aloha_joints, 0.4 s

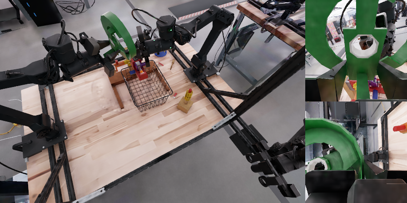R joints 3 74 59 7 21 92, 36 -25 342, 29 94 -15, -3 -15 -99, 4. L joints -3 75 68 1 -21 16, 39 24 386, 31 -94 -11, -91 -26 -32, 44. Camera -445 102 774, 44 -23 -87, -46 -89 1
[-0.049, 1.304, 1.180, 0.016, -0.367, 0.278, 0.55, 0.061, 1.290, 1.021, 0.120, 0.360, 1.606, 0.05]

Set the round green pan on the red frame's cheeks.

[-0.050, 1.303, 1.177, 0.020, -0.368, 0.280, 0.72, 0.061, 1.291, 1.021, 0.120, 0.360, 1.608, 0.00]
